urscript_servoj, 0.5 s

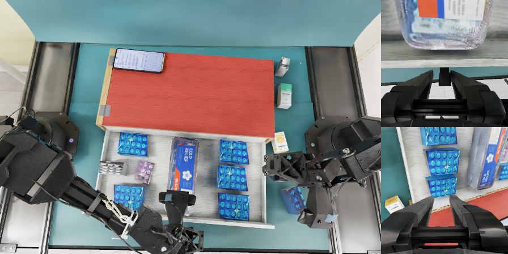R joints 29 -27 42 -15 54 -51, -96 -201 184, 2 42 -91, 6 91 42, 21. L joints -33 35 -13 0 68 -118, -266 44 46, 0 0 -100, -7 -100 0, 27. Camera -163 5 806, 28 0 -96, 2 -100 1
servoj([0.4981, -0.4671, 0.7318, -0.2664, 0.9501, -0.8876]) # right
rq_move(171) # right
servoj([-0.5698, 0.6172, -0.2355, -0.0003, 1.1819, -2.0583]) # left
rq_move(149) # left

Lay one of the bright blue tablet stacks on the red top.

rq_move(173) # right
servoj([-0.5466, 0.5312, -0.3049, 0.0020, 1.3416, -2.0433]) # left
rq_move(147) # left
